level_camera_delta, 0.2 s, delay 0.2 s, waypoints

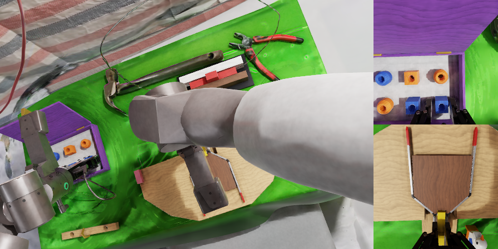R -121 670 62, -2 100 -5, -94 -3 -33, 11. L -401 690 24, -10 95 29, 94 0 34, 29. Camera 713, -22 96 15, 98 22 0

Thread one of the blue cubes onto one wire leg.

R500500500500500500489 L501501500500499501471
